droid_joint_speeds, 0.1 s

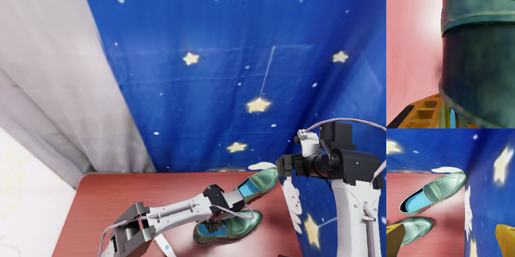R joints -12 76 99 -83 -5 -12, 275 -354 325, 49 -1 -87, 2 -100 3, 94. L joints -67 126 104 -68 -5 3, 183 -75 66, 9 3 -100, -93 -35 -10, 6. Camera -42 -27 900, 64 1 -77, -1 -100 -3

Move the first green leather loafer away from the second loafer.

[0.00, 0.00, 0.00, 0.00, 0.00, 0.00, 0.00, -0.01, 0.02, 0.00, -0.01, -0.03, -0.03, 1.00]
